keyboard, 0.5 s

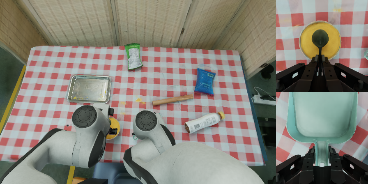R 27 826 103, 0 100 0, 44 0 -90, 26. L -148 769 104, 0 100 0, 99 0 -10, 6. Camera 878, 0 93 37, 100 -1 0

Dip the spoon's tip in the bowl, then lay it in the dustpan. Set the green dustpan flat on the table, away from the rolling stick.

R> f14 z20 L> x6
